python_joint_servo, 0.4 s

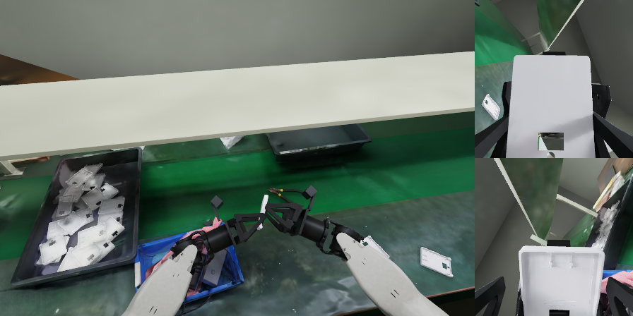R joints -2 -32 26 102 -90 -32 28, 508 -22 266, 36 92 18, 42 0 -91, 89. L joints -2 25 -23 -102 83 34 29, 489 -1 252, 37 -91 18, -43 1 90, 67. Torso joints -240. Base. Camera 156 60 808, 71 0 -70, -1 -100 0
right.servo_j([-0.038, -0.551, 0.460, 1.775, -1.578, -0.560, 0.492])
right.gripper.move(0.089)
left.servo_j([-0.040, 0.444, -0.408, -1.784, 1.455, 0.594, 0.508])
left.gripper.move(0.067)
torso.move(-0.240)
base.move(0.000, 0.000, 0.000)

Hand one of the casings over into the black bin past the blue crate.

right.servo_j([-0.033, -0.569, 0.450, 1.774, -1.578, -0.560, 0.521])
right.gripper.move(0.090)
left.servo_j([-0.050, 0.471, -0.393, -1.786, 1.461, 0.594, 0.541])
left.gripper.move(0.026)
